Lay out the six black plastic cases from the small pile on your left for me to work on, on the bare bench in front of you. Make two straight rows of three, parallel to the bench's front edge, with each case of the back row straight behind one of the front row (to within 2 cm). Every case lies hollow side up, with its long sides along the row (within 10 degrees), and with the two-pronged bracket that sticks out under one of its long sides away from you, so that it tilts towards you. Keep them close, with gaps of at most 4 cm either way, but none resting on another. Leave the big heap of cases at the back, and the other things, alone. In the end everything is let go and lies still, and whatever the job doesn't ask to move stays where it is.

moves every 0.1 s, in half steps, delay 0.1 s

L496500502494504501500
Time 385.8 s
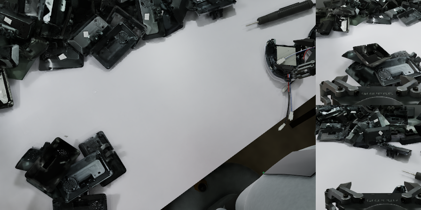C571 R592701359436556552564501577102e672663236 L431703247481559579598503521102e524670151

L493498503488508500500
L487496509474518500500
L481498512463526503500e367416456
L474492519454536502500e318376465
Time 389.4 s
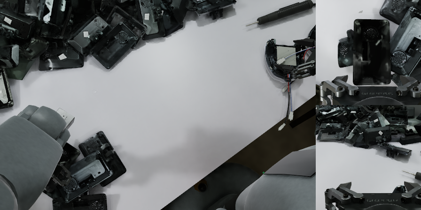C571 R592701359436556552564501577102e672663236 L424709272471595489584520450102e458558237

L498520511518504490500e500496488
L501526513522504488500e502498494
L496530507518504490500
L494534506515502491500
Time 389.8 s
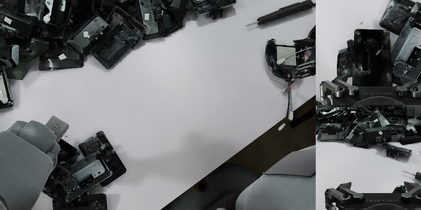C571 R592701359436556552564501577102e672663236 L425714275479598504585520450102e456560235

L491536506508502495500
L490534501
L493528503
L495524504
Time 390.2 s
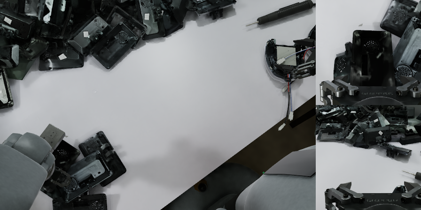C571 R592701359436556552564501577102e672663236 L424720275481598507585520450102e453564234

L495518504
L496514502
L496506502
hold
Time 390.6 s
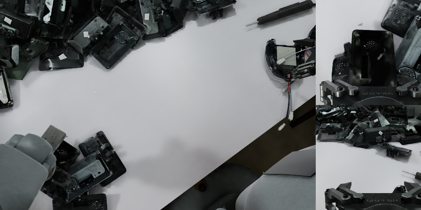C571 R592701359436556552564501577102e672663236 L423724275481598507585520450102e451566235

hold
hold
hold
L500500500500500500464
L500500500500500500464
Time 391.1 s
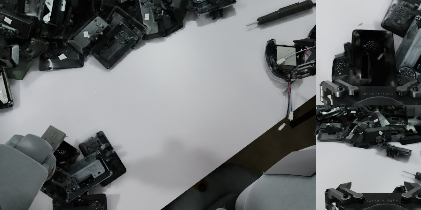C571 R592701359436556552564501577102e672663236 L423724275481598507585520450098e451567235

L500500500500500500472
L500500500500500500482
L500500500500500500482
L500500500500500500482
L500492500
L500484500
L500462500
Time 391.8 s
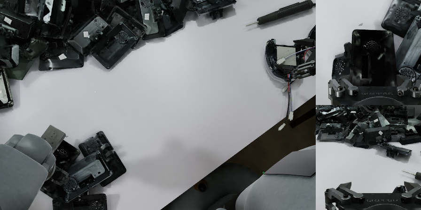C571 R592701359436556552564501577102e672663236 L423723276481598508585520451084e452565234

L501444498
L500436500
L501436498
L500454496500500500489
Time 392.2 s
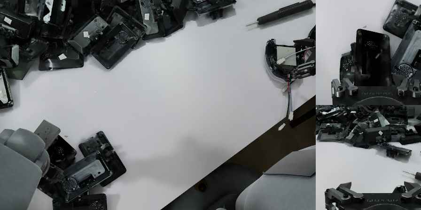C571 R592701359436556552564501577102e672663236 L423713276482598508585520451072e455559231

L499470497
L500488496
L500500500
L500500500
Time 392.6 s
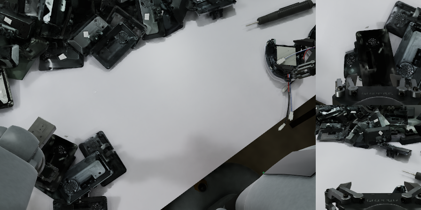C571 R592701359436556552564501577102e672663236 L423708276482598508585520451066e458556228

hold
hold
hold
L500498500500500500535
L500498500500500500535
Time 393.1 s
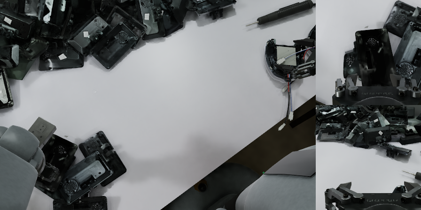C571 R592701359436556552564501577102e672663236 L423708276482598508585520451070e458556228

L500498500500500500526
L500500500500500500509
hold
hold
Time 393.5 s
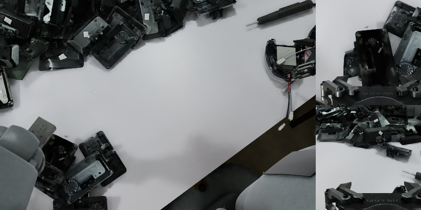C571 R592701359436556552564501577102e672663236 L423708276482598508585520451100e458556229

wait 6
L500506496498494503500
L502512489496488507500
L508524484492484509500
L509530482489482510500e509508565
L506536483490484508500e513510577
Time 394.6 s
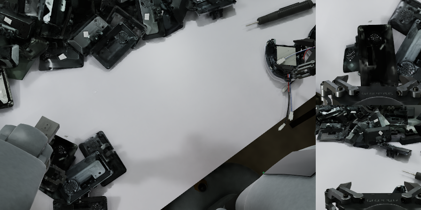C571 R592701359436556552564501577102e672663236 L422710274476597502588523459100e457557232

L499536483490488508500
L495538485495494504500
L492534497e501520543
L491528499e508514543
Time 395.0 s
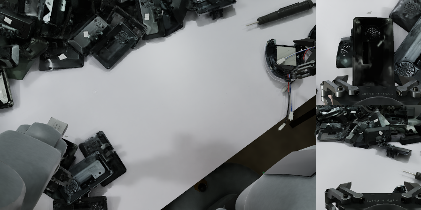C571 R592701359436556552564501577102e672663236 L422717272472596496590525464100e458560243

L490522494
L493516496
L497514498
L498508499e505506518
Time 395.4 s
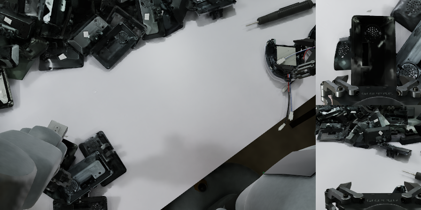C571 R592701359436556552564501577102e672663236 L421721271472596496590525463100e459562248

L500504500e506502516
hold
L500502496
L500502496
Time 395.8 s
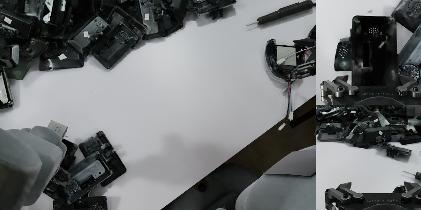C571 R592701359436556552564501577102e672663236 L421722271471596496590525464100e459563250

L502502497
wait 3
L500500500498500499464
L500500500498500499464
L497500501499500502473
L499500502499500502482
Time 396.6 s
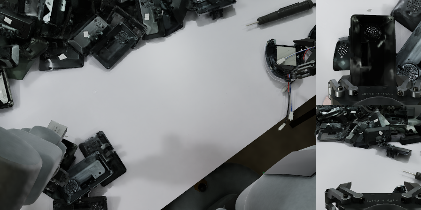C571 R592701359436556552564501577102e672663236 L421722271472596496590525464084e459563250

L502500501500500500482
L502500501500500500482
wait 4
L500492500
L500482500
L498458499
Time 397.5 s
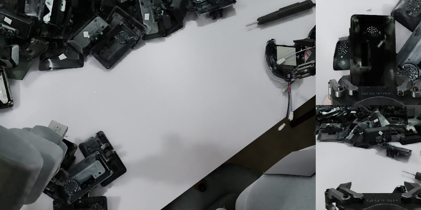C571 R592701359436556552564501577102e672663236 L421721271472596496590525464084e461561250

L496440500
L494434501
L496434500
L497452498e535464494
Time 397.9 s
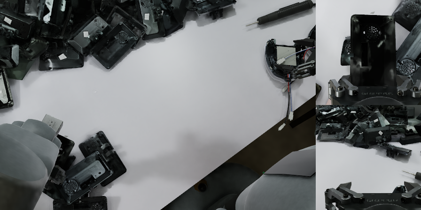C571 R592701359436556552564501577102e672663236 L421709271472596495590525464084e465554247

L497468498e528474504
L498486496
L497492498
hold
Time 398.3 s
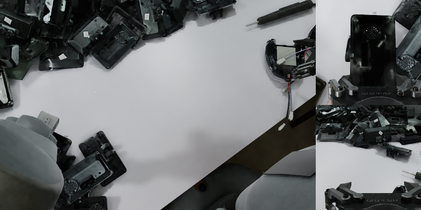C571 R592701359436556552564501577102e672663236 L421705271472596495590525463084e469550246

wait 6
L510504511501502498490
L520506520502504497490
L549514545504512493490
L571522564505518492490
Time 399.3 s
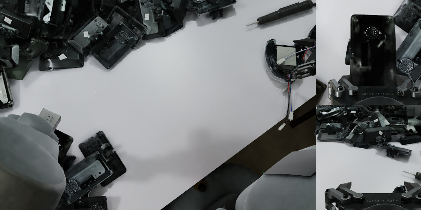C571 R592701359436556552564501577102e672663236 L425705275473596498589524461084e470551247

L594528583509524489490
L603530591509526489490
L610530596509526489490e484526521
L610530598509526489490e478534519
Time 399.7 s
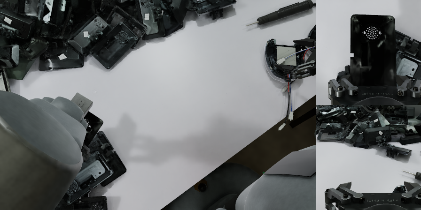C571 R592701359436556552564501577102e672663236 L441710291479598507583521449084e470553252

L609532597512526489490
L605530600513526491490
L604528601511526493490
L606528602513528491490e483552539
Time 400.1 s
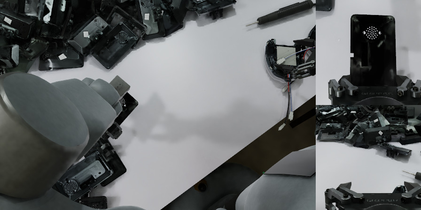C571 R592701359436556552564501577102e672663236 L466716313489598519573521435084e468561260

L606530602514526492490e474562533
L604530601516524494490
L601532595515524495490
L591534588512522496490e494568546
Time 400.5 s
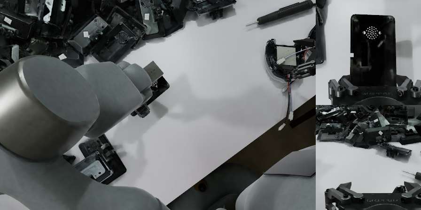C571 R592701359436556552564501577102e672663236 L487722333498595530561525424084e467571269

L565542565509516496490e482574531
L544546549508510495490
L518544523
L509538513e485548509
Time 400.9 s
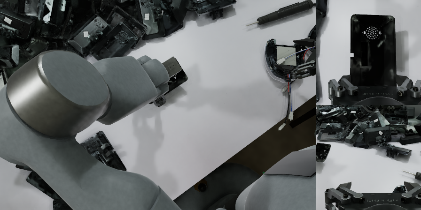C571 R592701359436556552564501577102e672663236 L496730342503594534554527421084e466581275

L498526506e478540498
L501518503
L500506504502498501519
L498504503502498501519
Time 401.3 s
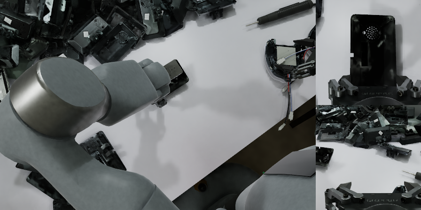C571 R592701359436556552564501577102e672663236 L497734343502594534554528421085e465587276

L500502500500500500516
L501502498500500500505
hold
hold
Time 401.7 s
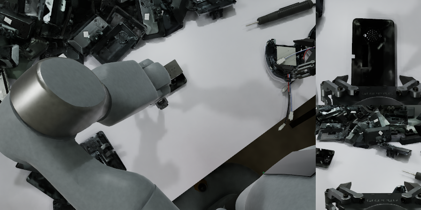C571 R592701359436556552564501577102e672663236 L497734343502594535554528421100e464587276

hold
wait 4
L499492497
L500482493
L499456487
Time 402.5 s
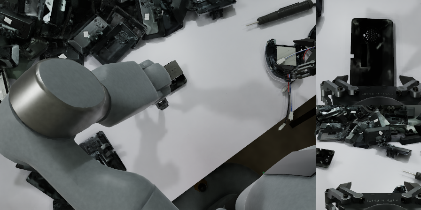C571 R592701359436556552564501577102e672663236 L497734342502594534554528421100e464587275

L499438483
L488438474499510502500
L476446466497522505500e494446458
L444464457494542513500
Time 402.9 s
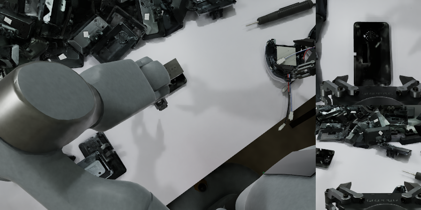C571 R592701359436556552564501577102e672663236 L495723338503594534549528418100e463578270

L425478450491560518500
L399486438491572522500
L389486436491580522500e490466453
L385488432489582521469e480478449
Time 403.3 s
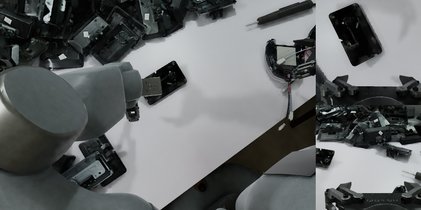C571 R592701359436556552564501577102e672663236 L480719328505596527502527404100e464568263

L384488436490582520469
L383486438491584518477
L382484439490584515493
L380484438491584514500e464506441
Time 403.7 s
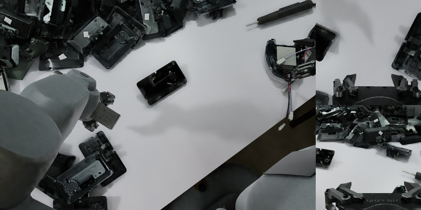C571 R592701359436556552564501577102e672663236 L456717312507599514434515427071e460565253

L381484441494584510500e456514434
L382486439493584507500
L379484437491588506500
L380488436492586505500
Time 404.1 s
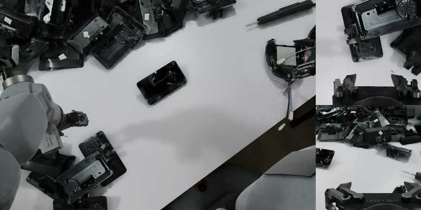C571 R592701359436556552564501577102e672663236 L438715302508599507405509470071e454566245

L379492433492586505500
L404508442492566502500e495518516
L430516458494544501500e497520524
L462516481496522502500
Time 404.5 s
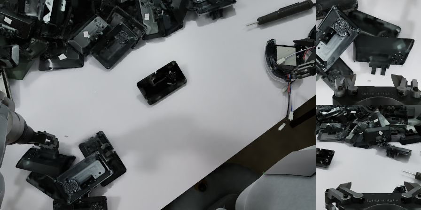C571 R592701359436556552564501577102e672663236 L419716290508600498403508524071e452570243

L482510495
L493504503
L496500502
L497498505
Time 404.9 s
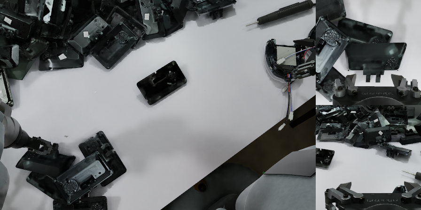C571 R592701359436556552564501577102e672663236 L417718289508600497404508525071e451572245

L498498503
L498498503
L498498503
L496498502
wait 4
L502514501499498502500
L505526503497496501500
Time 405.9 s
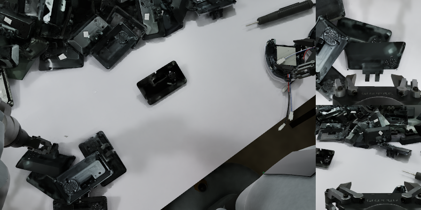C571 R592701359436556552564501577102e672663236 L416718290507600497404507525071e451572246

L509540501
L503544502497498501500
L503540499
L503534499
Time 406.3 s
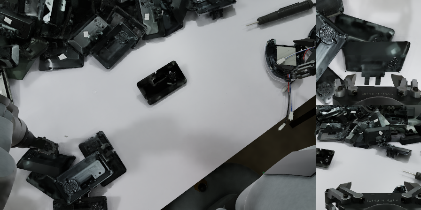C571 R592701359436556552564501577102e672663236 L417725290507600495403507524071e450577249

L500522500
L502516501
L502508501
L503504499
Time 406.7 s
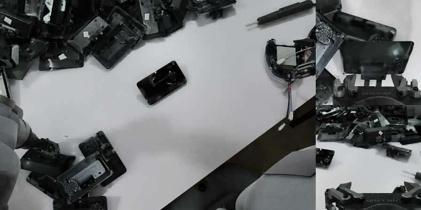C571 R592701359436556552564501577102e672663236 L417730290506600495403507524071e449580250

hold
hold
L502502501500500500460
L500500500500500500460
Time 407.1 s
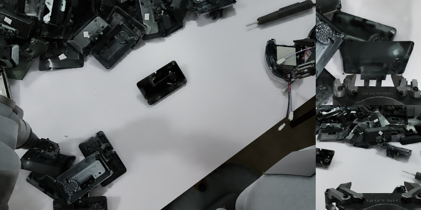C571 R592701359436556552564501577102e672663236 L417730290506600495403507524061e449580250

L501500498500500500460
L501502498500500500468
L501500498500500500468
L501500498500500500468
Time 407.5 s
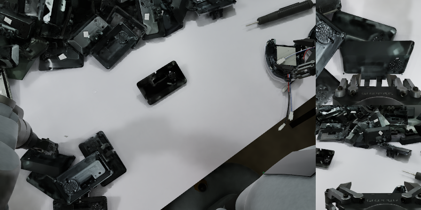C571 R592701359436556552564501577102e672663236 L418730290506600495403507524050e449580250

L499498502
L497496505
L490490512
L484486518
L481468519
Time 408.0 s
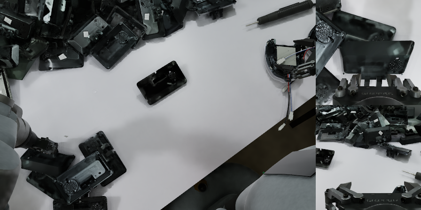C571 R592701359436556552564501577102e672663236 L417729291507600495403508524050e450579250

L483452515
L485424512
L489408510
L495426504
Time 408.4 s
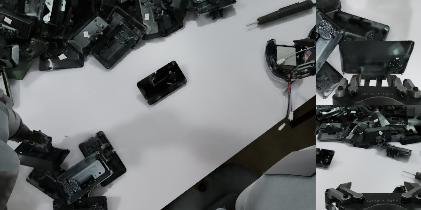C571 R592701359436556552564501577102e672663236 L415716294507600495403508523050e452574249

L497452501
L499478494
L498490499
L498496499
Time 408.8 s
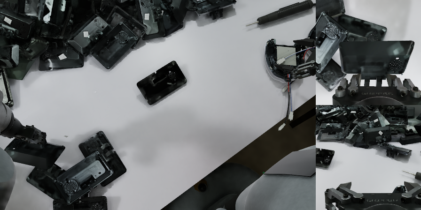C571 R592701359436556552564501577102e672663236 L415710294507600496403507523050e454569247

L498496499
L497496501
L496496500
L497498501
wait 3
R490498494501496503500 L511496505503496495490
R479496489500492507500 L525494509508490491490
R455494474498484515500e525484516 L563488521518476476490
R435490464497478519500e531484526 L593486528524466466490
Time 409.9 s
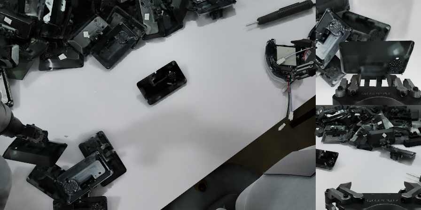C571 R589699357431553550560504580102e673663237 L418709296511599500402511518050e453568244

R414490448497468527500 L618480535527460453490
R397486439497462534500 L633476537529456447490
R392484439497460534500 L639474538526456441490
R389482436499460535500 L642474538522460438490
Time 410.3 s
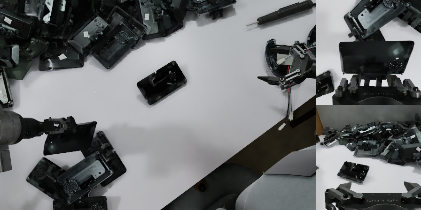C571 R571696347412537531538515591102e676664244 L441704303539588527409542494050e447571228

R388480438498460537500 L641474540520462435490
R388482438497460538500 L641478535518466431490
R388482441498462537500 L641476535514470429490
R388484441497462534500 L640474537513474428490
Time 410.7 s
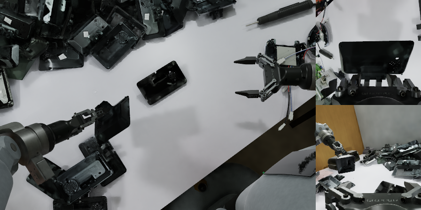C571 R548691334401512504506521598102e672674257 L468698312563558552442579482050e442582218

R396484448498468529500 L640472537510478424490
R406484457498474525500 L637476535509482423490
R428490468499484516500 L623478531508488432490
R445494482499492509500 L610482527506494438490
